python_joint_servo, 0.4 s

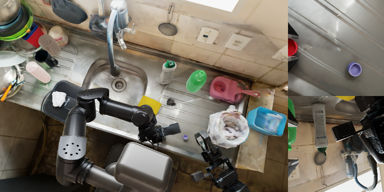R joints 39 -23 -26 -127 39 -52 16, 302 -188 212, 66 76 -1, 11 -8 99, 52. L joints -47 26 -77 -116 116 60 71, 256 -37 27, 20 -27 -94, -81 -59 0, 28. Camera 124 5 1201, 24 10 -96, 38 -93 -1
right.servo_j([0.674, -0.406, -0.446, -2.219, 0.677, -0.909, 0.280])
right.gripper.move(0.052)
left.servo_j([-0.819, 0.461, -1.352, -2.019, 2.020, 1.055, 1.247])
left.gripper.move(0.028)

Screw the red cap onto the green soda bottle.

right.servo_j([0.587, -0.411, -0.474, -2.192, 0.852, -1.038, 0.166])
right.gripper.move(0.051)
left.servo_j([-0.840, 0.504, -1.295, -2.045, 2.072, 1.032, 1.158])
left.gripper.move(0.000)
